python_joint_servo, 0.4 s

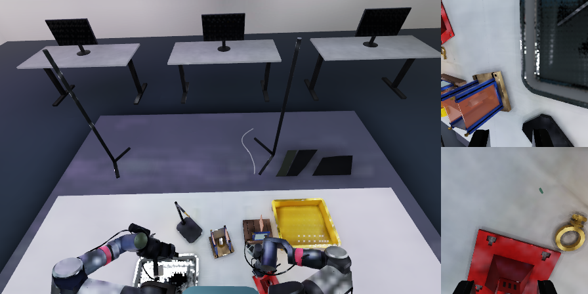R joints -53 -67 66 -127 -52 73 -52, 214 -198 91, -2 3 -100, 63 -78 -3, 44. L joints -9 105 -20 -123 125 39 -98, 240 244 210, 1 -57 -82, 0 82 -57, 29. Camera -84 -27 1337, 69 3 -73, 1 -100 -3
right.servo_j([-0.927, -1.178, 1.154, -2.222, -0.903, 1.281, -0.901])
right.gripper.move(0.044)
left.servo_j([-0.159, 1.837, -0.350, -2.146, 2.187, 0.682, -1.702])
left.gripper.move(0.029)

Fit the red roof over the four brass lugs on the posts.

right.servo_j([-0.733, -1.274, 1.108, -2.368, -0.755, 1.279, -0.625])
right.gripper.move(0.045)
left.gripper.move(0.030)
